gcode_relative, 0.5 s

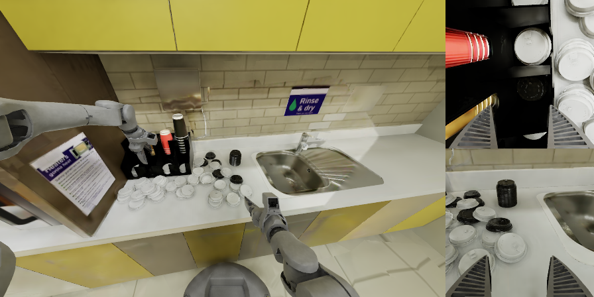R 417 -133 94, 84 2 -54, 2 -100 -1, 88. L 675 486 151, 32 15 -94, -95 -2 -32, 81. Base. Camera 58 25 648, 81 0 -58, 0 -100 0

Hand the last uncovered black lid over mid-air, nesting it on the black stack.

T1 G91 G1 X105.9 Y66.8 Z-17.7 A1.2 B-0.3 C-4.8 S89.0
T2 G91 G1 X0.0 Y0.0 Z0.0 A0.0 B0.0 C0.0 S80.8
